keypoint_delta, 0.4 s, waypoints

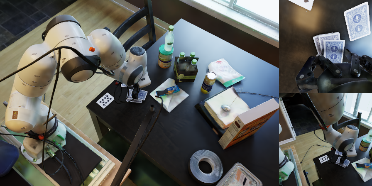R -8 1153 749, 0 100 0, 30 0 95, 70. Camera 1171, 0 84 54, 100 0 0

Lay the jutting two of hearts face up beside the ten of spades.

R500500499502500507499500495
